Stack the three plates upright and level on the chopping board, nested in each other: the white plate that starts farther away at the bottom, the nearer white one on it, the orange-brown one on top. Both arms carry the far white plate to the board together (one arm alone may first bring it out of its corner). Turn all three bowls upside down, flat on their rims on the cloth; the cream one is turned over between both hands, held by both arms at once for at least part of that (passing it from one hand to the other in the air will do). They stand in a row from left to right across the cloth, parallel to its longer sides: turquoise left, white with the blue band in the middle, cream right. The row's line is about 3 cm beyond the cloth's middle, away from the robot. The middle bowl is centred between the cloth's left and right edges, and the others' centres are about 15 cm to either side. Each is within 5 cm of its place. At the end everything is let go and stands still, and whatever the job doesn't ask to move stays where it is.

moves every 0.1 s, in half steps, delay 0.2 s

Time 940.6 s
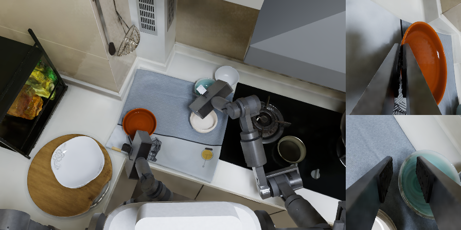C567 R527789407471573561573475564028e585768299 L454792354470561573532434568001e429780250

L483486487
L497498497e505500488
Le507498489
hold
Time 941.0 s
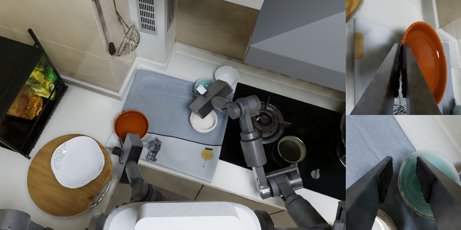C567 R527789407471573561573475564028e585768299 L449788351470561573532434568001e427780248

hold
hold
L470490491504494507499e487504494
L416472475512482517499e466508486
L406468470513478519499e462508485
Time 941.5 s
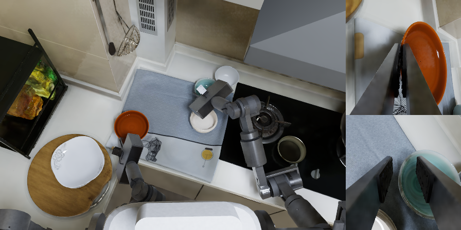C567 R527789407471573561573475564028e585768299 L447787351468560574532434568001e426781246

L455484485506490511499e483504493
L491496497
hold
hold
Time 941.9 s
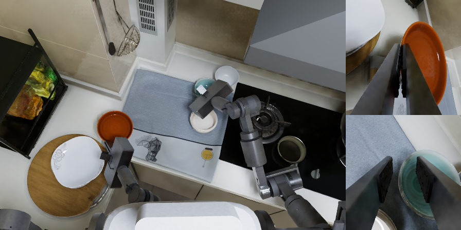C567 R527789407471573561573475564028e585768299 L435783347456552573532433567001e422781244

hold
L462502466500478494499e513496481
L386506383499430484499e542488442
L347512306498398480499e563478416
L389510326498416486499e551478431
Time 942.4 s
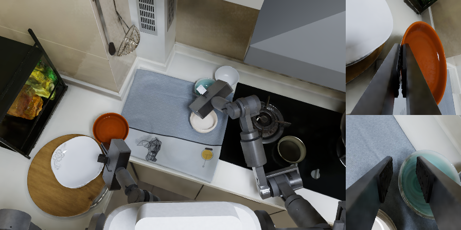C567 R527789407471573561573475564028e585768299 L424783336443555562511431572001e425780240

L458506417496464495499e522490472
L494502483497494499499
hold
hold
